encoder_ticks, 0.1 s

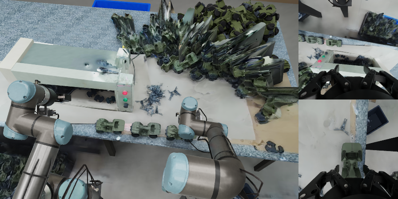R joints 77 -100 142 -131 -90 -96, 342 -250 65, 0 0 -100, -99 13 0, 85. L joints 73 -127 113 -103 -83 -15, 368 365 415, 47 -1 -89, 1 100 0, 88. Camera -202 -26 1269, 54 -3 -84, -5 -100 0
2922,908,3658,552,1024,955,85,2879,603,3333,878,1106,1879,88

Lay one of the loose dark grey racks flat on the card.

2919,861,3618,643,1023,953,88,2879,603,3333,878,1106,1879,88
